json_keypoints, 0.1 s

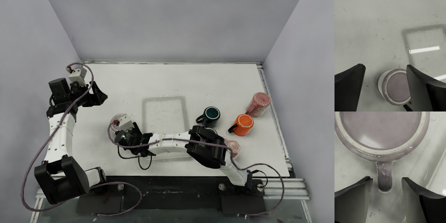R 226 198 49, 68 41 -61, 54 -84 4, 42. L 348 320 224, 81 -32 -49, -17 -93 33, 61. Camera -175 8 962, 51 1 -86, 0 -100 -1
{"right": {"points": [144.2, 149.0, 121.7, 209.3, 224.1, 47.7, 242.6, 172.2, 49.9]}, "left": {"points": [250.6, 358.6, 283.0, 341.0, 282.5, 237.5, 354.7, 357.4, 211.0]}}

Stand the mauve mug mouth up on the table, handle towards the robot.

{"right": {"points": [156.1, 157.6, 114.6, 219.7, 237.1, 44.0, 254.4, 186.1, 44.7]}, "left": {"points": [250.6, 358.9, 282.9, 340.9, 282.4, 237.6, 354.8, 357.7, 210.9]}}
